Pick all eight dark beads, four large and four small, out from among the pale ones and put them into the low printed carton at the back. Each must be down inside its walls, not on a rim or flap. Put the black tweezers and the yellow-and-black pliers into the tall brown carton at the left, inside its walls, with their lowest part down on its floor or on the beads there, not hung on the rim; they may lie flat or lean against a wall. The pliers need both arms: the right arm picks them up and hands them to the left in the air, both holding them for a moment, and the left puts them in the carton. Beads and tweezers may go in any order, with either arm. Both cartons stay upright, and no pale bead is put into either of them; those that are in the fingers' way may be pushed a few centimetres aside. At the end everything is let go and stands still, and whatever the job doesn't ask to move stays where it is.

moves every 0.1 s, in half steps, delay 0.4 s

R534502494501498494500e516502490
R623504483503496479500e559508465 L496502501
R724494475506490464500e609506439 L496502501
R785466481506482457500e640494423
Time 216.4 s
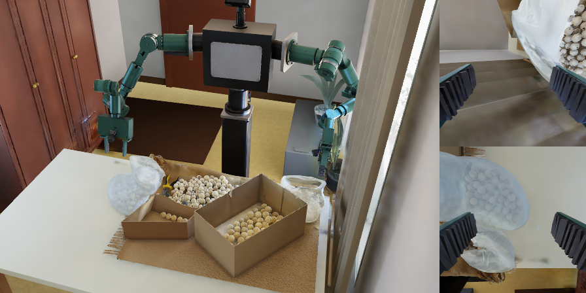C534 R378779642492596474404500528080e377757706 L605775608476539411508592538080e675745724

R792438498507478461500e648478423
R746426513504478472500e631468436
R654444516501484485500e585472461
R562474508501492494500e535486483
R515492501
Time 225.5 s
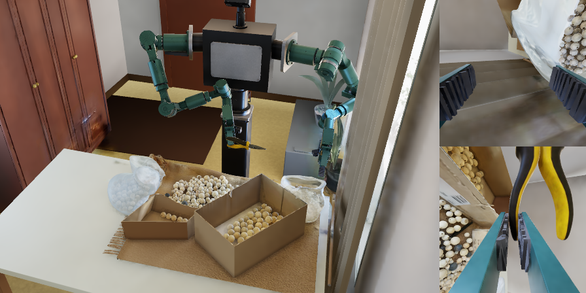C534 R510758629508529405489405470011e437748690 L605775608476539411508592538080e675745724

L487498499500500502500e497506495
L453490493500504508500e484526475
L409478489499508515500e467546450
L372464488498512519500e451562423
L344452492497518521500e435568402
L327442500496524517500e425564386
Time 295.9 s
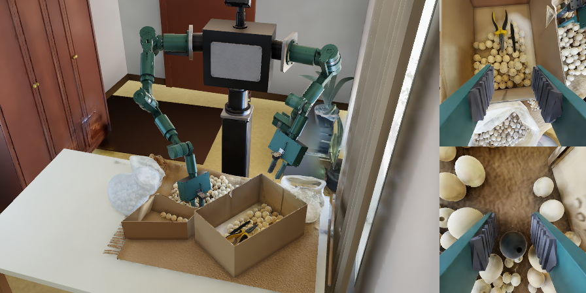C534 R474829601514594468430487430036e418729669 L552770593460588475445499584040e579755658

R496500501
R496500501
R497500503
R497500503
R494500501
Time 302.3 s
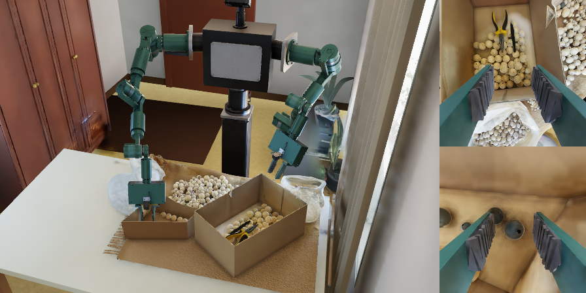C534 R421818574499592461400497493040e402718664 L552770593460588475445499584040e579755658

R506406542505492503500
R536424545511482503500
R559442548518472506500
R569446549520470506500
R572446551522470505500
R574446550522470505500
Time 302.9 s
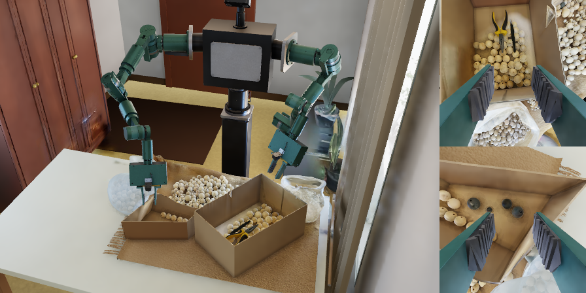C534 R425797582500593464401496488040e387712665 L552770593460588475445499584040e579755658

R574446550520470506500
R543468527511482503500
R514490505
hold
hold
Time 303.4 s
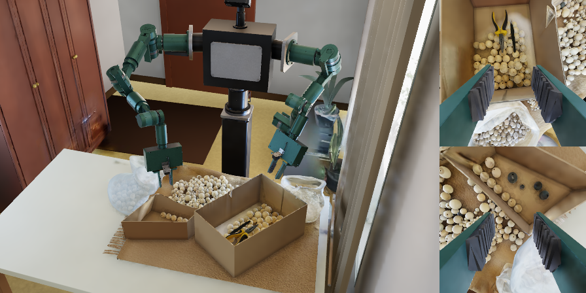C534 R440785595502598482407495463040e394704661 L552770593460588475445499584040e579755658

hold
R530556515e523530503
R602676558500502502500e580596518
R661754613e627640541
R609656587e582588532
R570584561500496498500e545550526
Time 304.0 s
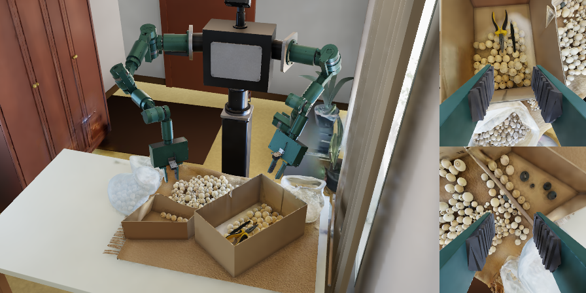C534 R447780598503599487410496456040e398701659 L552770593460588475445499584040e579755658

R536544528e522526513
R517518521
hold
hold
hold
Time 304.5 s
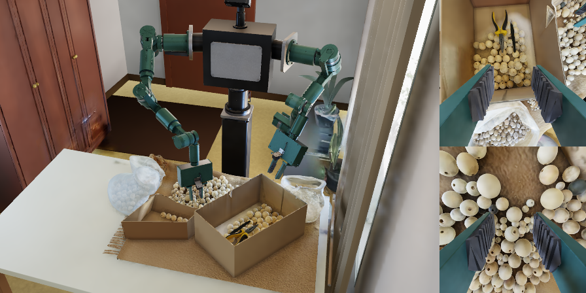C534 R472821616502599486410496456040e418723666 L552770593460588475445499584040e579755658

R498504499500500500466
R498506499500500500466
R496506501502500500475
R495504503500498500486
R499508502
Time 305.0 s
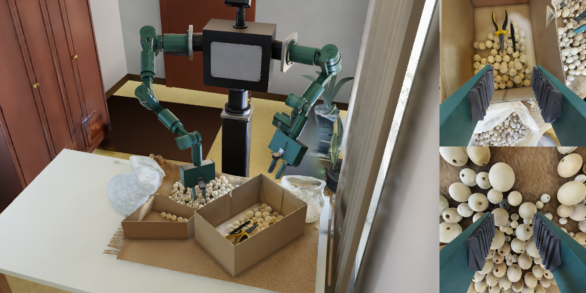C534 R473822617502599487410496456036e419724667 L552770593460588475445499584040e579755658

R500514502
R500516502
R502514501
R502508500
hold
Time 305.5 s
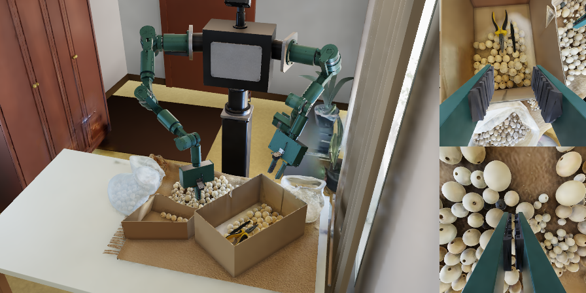C534 R472824617502599486410496456004e419725667 L552770593460588475445499584040e579755658

R504502499
R508506498
R510508498
R512506497
R509502494
